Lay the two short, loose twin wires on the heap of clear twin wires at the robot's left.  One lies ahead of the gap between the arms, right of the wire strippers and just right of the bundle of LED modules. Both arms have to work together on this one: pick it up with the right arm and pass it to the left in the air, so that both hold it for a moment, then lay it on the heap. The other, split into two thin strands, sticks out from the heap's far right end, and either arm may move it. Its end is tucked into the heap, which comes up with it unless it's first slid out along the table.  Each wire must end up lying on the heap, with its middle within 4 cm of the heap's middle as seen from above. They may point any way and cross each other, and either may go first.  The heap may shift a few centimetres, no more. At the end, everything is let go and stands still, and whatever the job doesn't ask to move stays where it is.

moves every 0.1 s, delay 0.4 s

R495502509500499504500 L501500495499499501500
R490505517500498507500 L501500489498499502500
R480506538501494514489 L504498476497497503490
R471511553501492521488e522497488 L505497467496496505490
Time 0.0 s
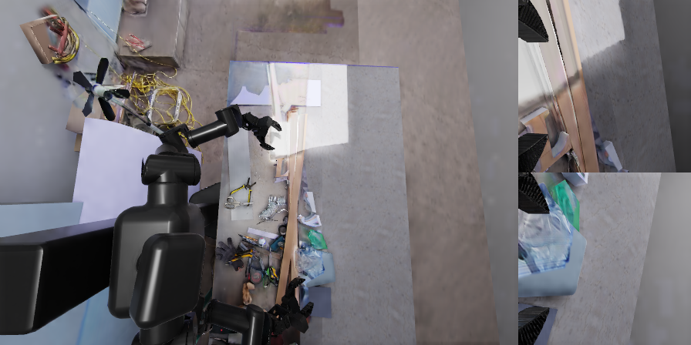C582 R567726134579556524531496405106e435689133 L533732327575560472465501406106e410679304

R469508563501491522481e535497492 L507495460494496506484
R467510564500490524486 L508494460494495506488
R468511565503488521483 L508494458495496505485
R485503539501494513489 L506495474497498502490
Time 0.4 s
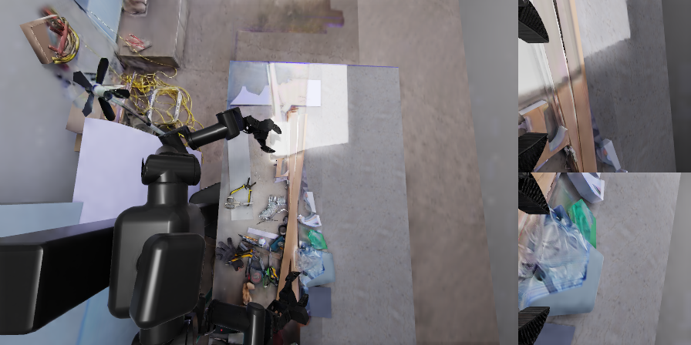C582 R560731145567569528535504406102e438689132 L533732321574562474469496405102e411681302

R480508533497497517493e552470461 L505496474496498503494
R470508544496495525488e568466472 L505498468495495506490e514508492
R455510565498492533490e581466490 L508494458494496505491e519510488
R443515569498490539484e583468506 L508494459495496506486
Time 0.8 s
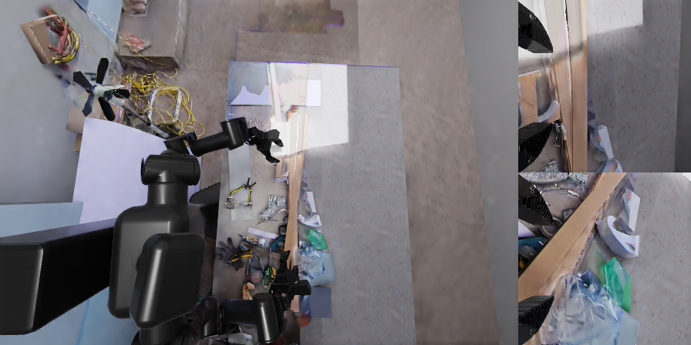C582 R546736171539584539545519413082e452687130 L535731306570567474476487404084e414684297

R435518569497488543488e583469521 L508494458494495506490
R430526555489492532490e553482519 L509492458494496505486
R430534541480496517494e522496516 L508494459494495505489e526510474
R428544523475498505494e492509512 L509494460494495505486
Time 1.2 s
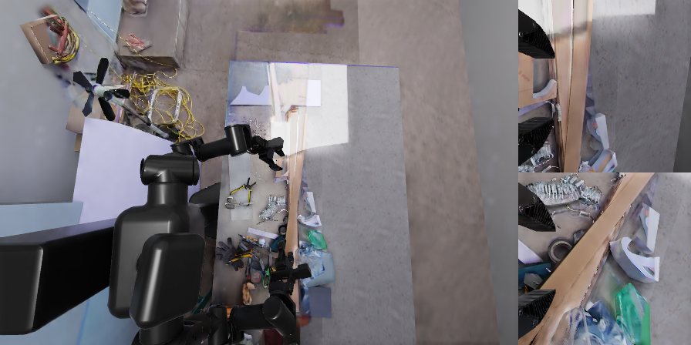C582 R540741184523589541546527416070e463683126 L536731294565571474484479404073e419688292

R428548512475498498500 L508494462494496505490
R441537510484497497495 L505497472496496506489
R460526508490499496500 L503498477496495506493e515500506
R475517505493500497500 L503498482497497504494
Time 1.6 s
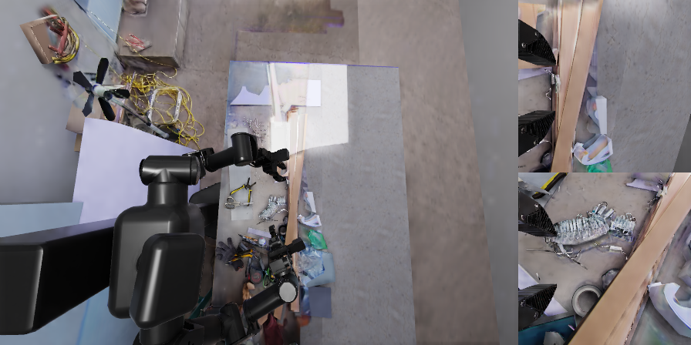C582 R521750201500596529544526414058e474680130 L538729277561575473494470405057e429692283

R481510505496499499500e494502501 L503500491498498503500
R493504502e501499497 L502499495
R498501499 Le500499504
hold
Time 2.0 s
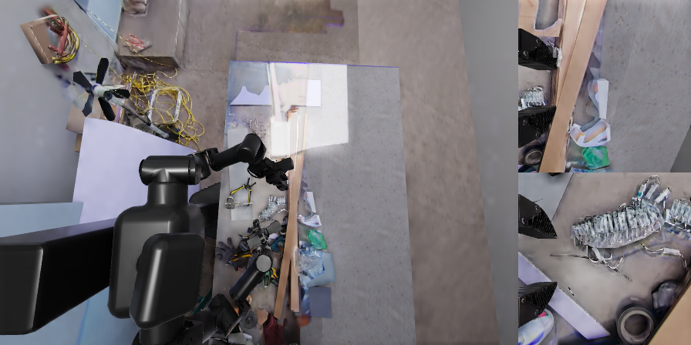C582 R502765204505600505546502411054e465686134 L540728265557577471501464407045e435692283

L499502500
L498502499
hold
hold
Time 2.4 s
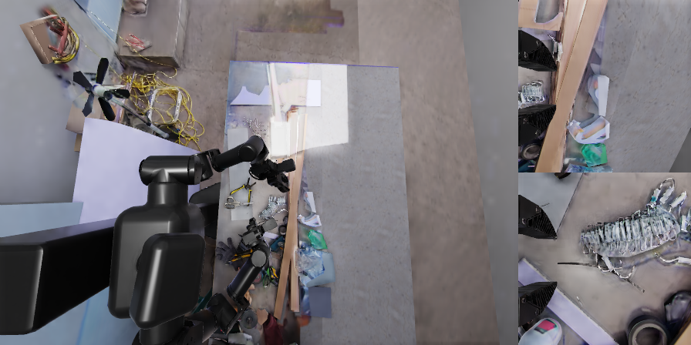C582 R498766205505600503546500411053e464686135 L541728263556577471503463407043e437693282

hold
hold
R502503501501501498466
R504505501502501496466
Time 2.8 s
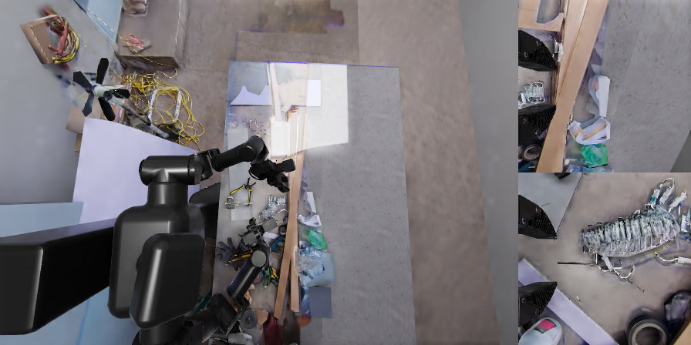C582 R498766204505600503546500411053e463686134 L541728263556577471503463407043e436693282

R501504501502500498474
R501504501502500498490
R503505501502501497500
R501505500
R501505501501500498500
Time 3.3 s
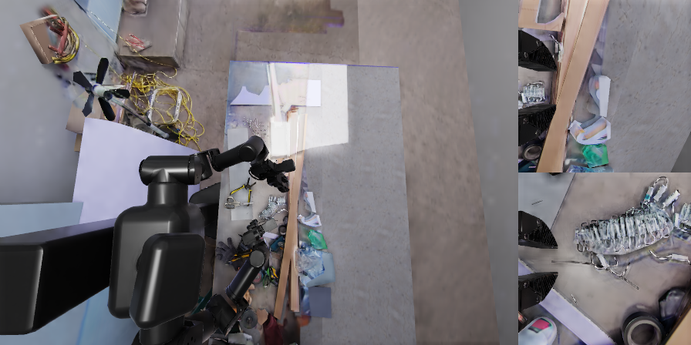C582 R500767205509600504546500411026e463686134 L540728263556577471503463407043e436693282

R503506501502501496500
R500505501501501497500
R499505501501500498500
R502506502502500497500
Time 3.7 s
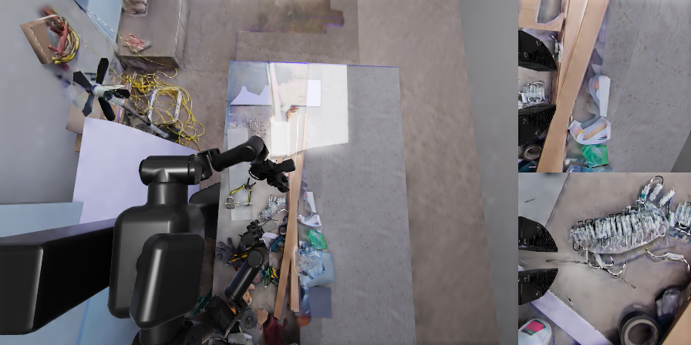C582 R502769205513599506545500411020e461686132 L540728263556577471503463407043e436693282

R501505501
R498504500
R499505500
R499506500
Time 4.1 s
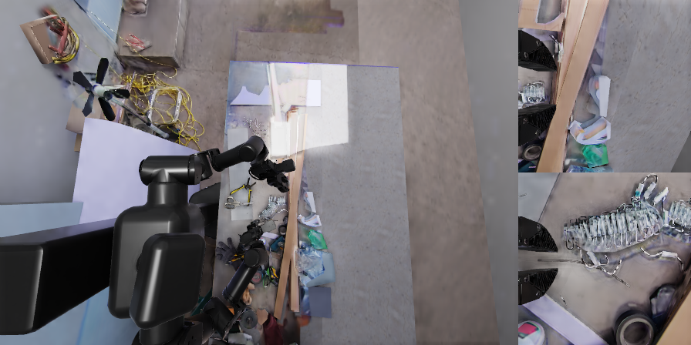C582 R503771206518598508544499410020e460686131 L540728263556577471503463407043e436693282

R499505500
R499505501
R499505502
R499505502
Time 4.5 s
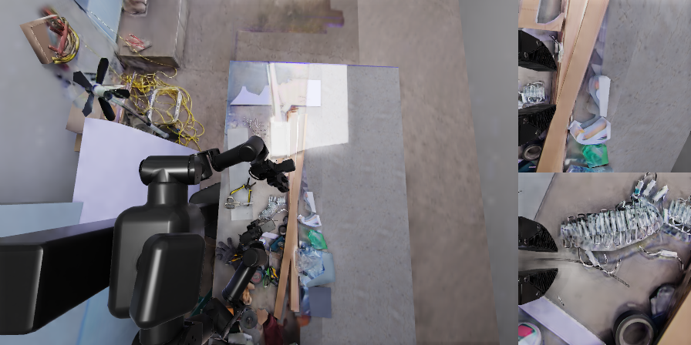C582 R503773205519598509544499410020e460686131 L540728263556577471503463407043e436693282

R500500500
R500500500
hold
hold
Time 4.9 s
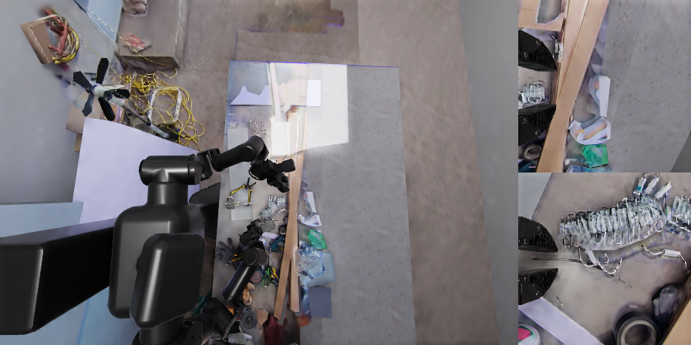C582 R504774206519598509544500410020e460686131 L540728263556577471503463407043e436693282

R500502500500500500495
R500503500500500500495
R500503500500500500482
R500502498500500500484
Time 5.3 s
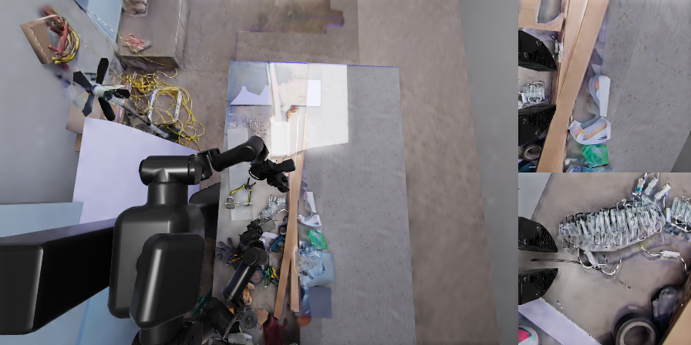C582 R503774206519598509544500410020e460686131 L540728263556577471503463407043e436693282

R500502497499500500491
R500502497
R499502497
R499502498
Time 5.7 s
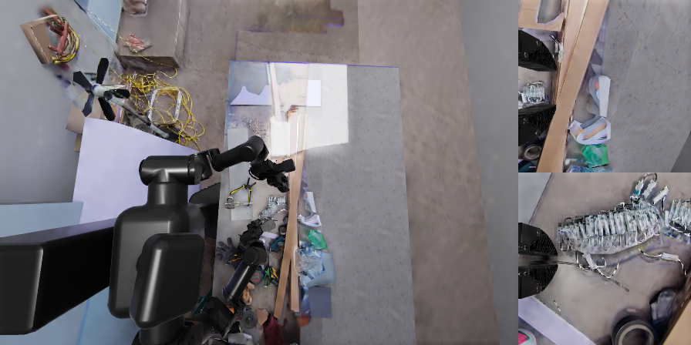C582 R504774207519598510544501410006e460687131 L540728263556577471503463407043e436693282

R497500495500505500498
R494498493500509500498
R491498493500511500498
R491498495500511500498
R494476497500506501498
R497453499
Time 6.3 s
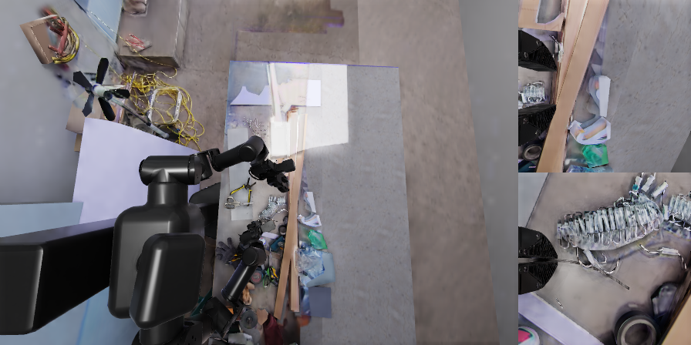C582 R503774205520598508538500408003e458687131 L540728263556577471503463407043e436693282

R504465503
R502490502
hold
hold
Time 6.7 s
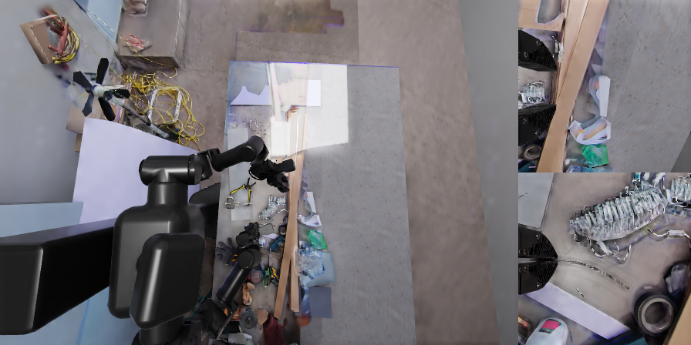C582 R500768203519598505530499405003e453687129 L540728263556577471503463407043e436693282

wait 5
R507496511503497497498
R514492522506494495498 L499501500
R522485539509489492498 L498502500e490497515
R529481551511485489498 L497504499499499500500e487495519
R531479555512484488498 L494508499499498501500
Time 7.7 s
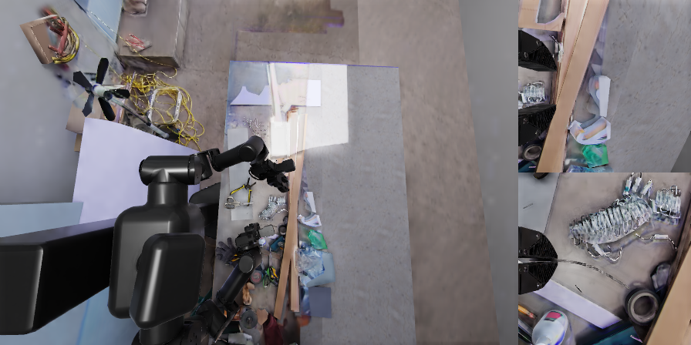C582 R501762204521598507530500405003e454687129 L540728263556577471503463407043e436692283

R532479553512485488498 L493507497
R531480552512485488498 L495505498499499500500e488495515
R531480552512485488498 L497504498498499500500e487493520
R526483545510487490498e520496514 L495507500499499501500
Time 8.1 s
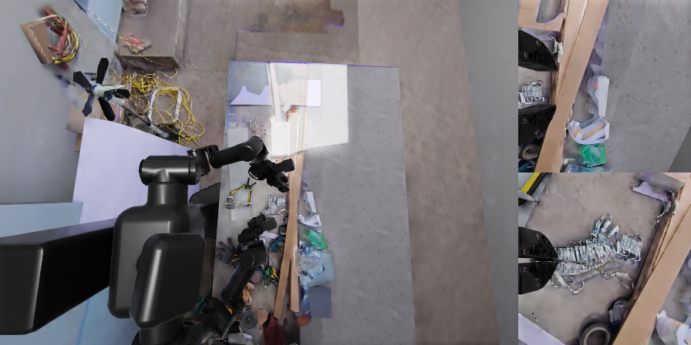C582 R511756221530592525546508412003e460686132 L540729263557577471504462408043e433691288

R522485539508489492498e516497514 L495505499
R514491526506493495498 L497503499e493494515
R510494516503496496498 Le494493518
R504499507 L498504500
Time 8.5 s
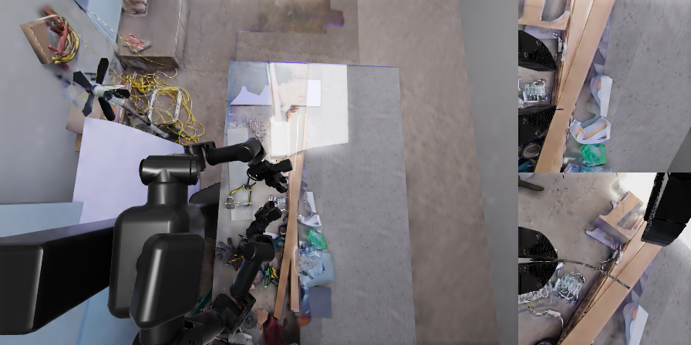C582 R523748242537580548566513426003e470684136 L539730263558576470506460408043e429690292

R501499504 L498503499
hold
hold
hold
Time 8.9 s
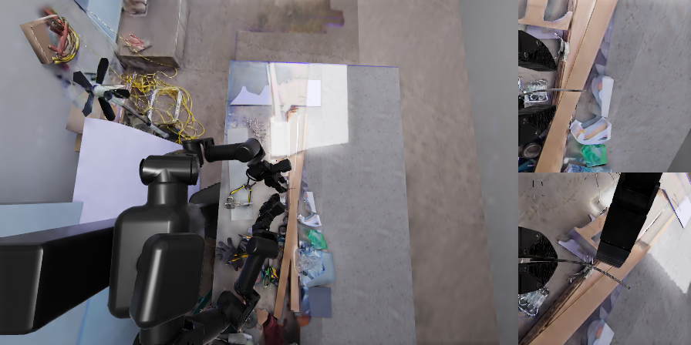C582 R529745251538573557574513434003e474683140 L538731262558576470506460409043e427688296

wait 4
L505506498499499500490
L509513496499499500490
L512515492499499500480
L513515491499500500485
L510511492499500500486e507499504
L507506495500500500492e505498506
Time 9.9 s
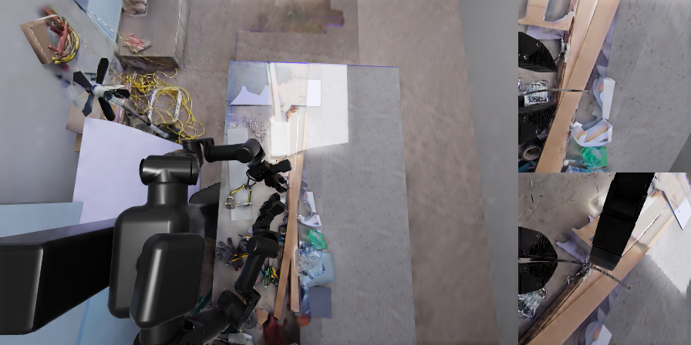C582 R529745252538573557574513434003e475683140 L539733262558576471507460409038e428688296

L503503498501501500480
L502500499500500499483
L501499500500500499491
hold
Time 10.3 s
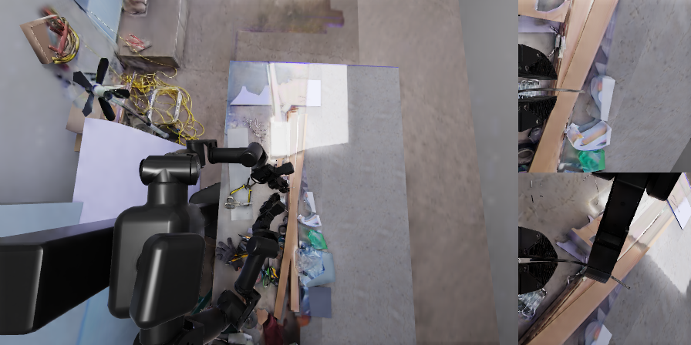C582 R529745252538573557574513434003e475683140 L543739260558576470508459409019e430688296

hold
hold
hold
hold
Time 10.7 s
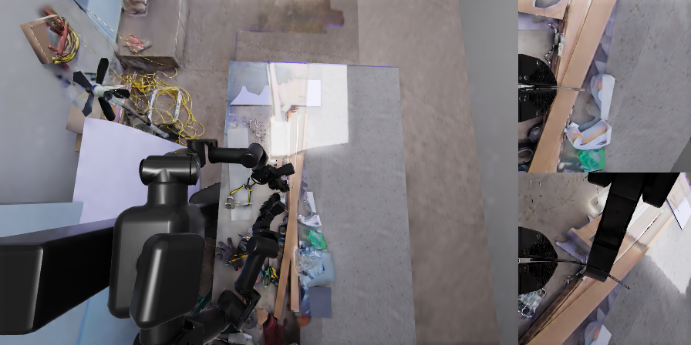C582 R529745252538573557574513434003e475683140 L543739259558576470507458409004e431688297

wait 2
R500500499500500500518
R499500499500500500518
R497497494500500500521 L498500504500501501497
R495494489500500500512 L496500506
R492489476500500500524 L493503519501503502497
R488485466501500500520 L487506527503505504497
R497485455500500499532 L482508541504507506497
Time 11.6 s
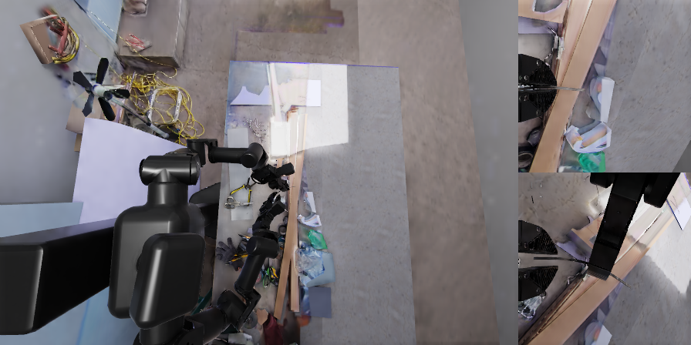C582 R528745251538573557574513434017e474683139 L543739260558576471507460409004e431688298

R505486450500500500524 L478508548504509507497
R513487452500501499530 L476510560506509508497
R515489456500501499520 L473511562507510509497
R510492471500500500517 L472512565507511509497
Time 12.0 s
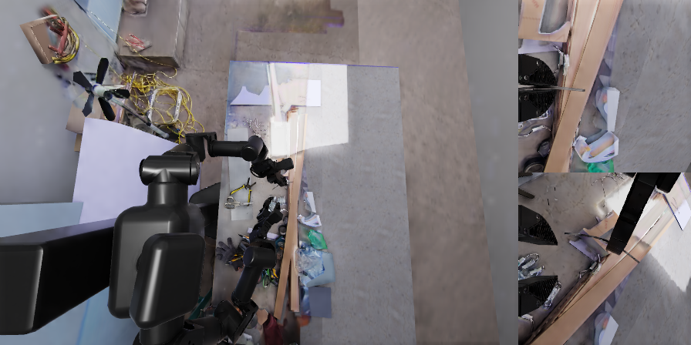C582 R525740241537573557574514435042e472681129 L539741269553579470503463407004e431684305

R509495481500501499509e494494489 L471512563507511509497
R504496493501500499505e494500497 L469513563507510509497
R501499497 L468513561506511510497
L468514563507511510497
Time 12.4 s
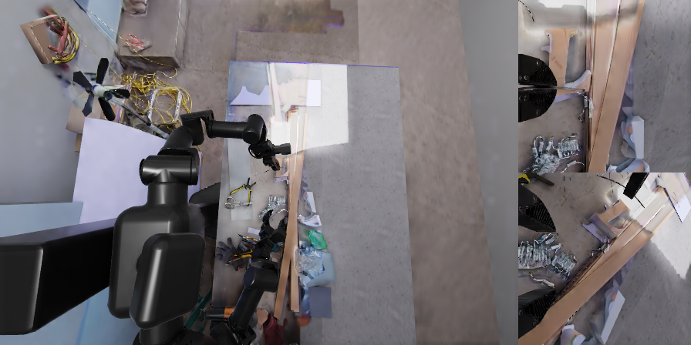C582 R528736222537573557574513434073e469674114 L529745293539587470493471405004e432672322

L469513563507510510497
L468515562507510510497
L469515562507510510497
L474515559505508508497
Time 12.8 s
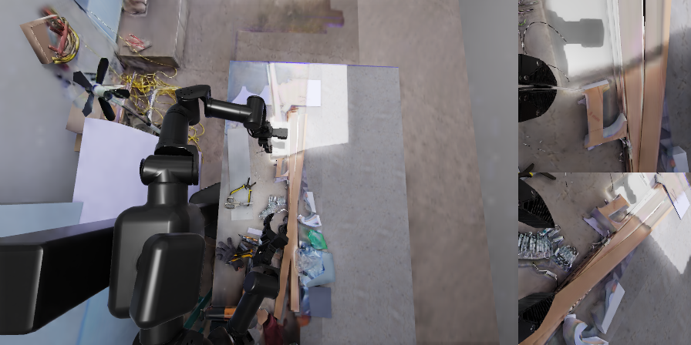C582 R530735219538573557574513434079e468672112 L518749320524594474480479404004e434654336

L478516556504507506497
L483515545502504505497
L488514534501502503497
L495510521501501501497
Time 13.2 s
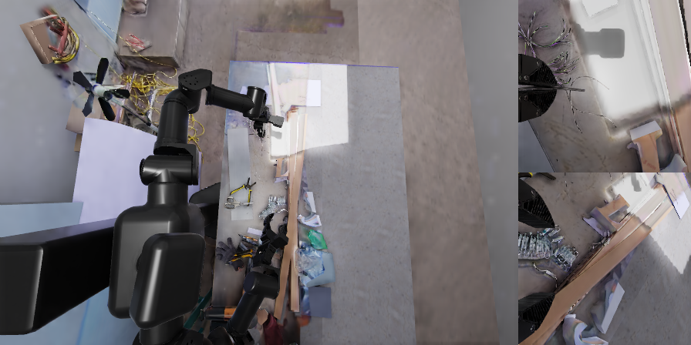C582 R530735219538573557574513434079e468672112 L507754346508598482467486407004e439643341

L496507512500501501497
L499504502
L499502499
L500501497
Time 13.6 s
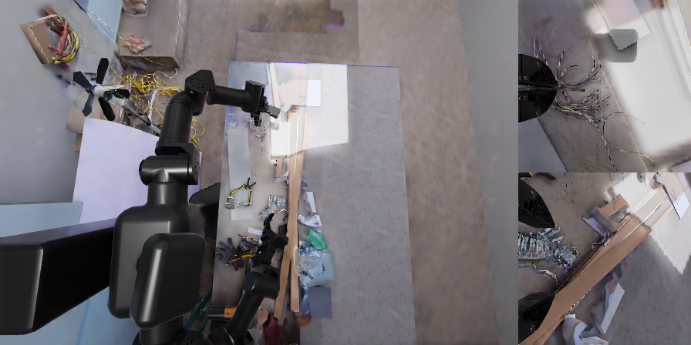C582 R530735219538573557574513434079e468672112 L500760366501599487461488409004e443646340

L499501497
L499501497
L500501496
L499501497
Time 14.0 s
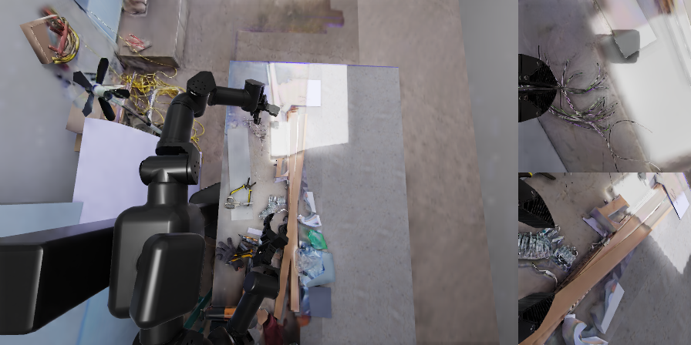C582 R530735219538573557574513434079e468672112 L500760367501599487460488409004e443647339

L500501498
hold
hold
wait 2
L503507499
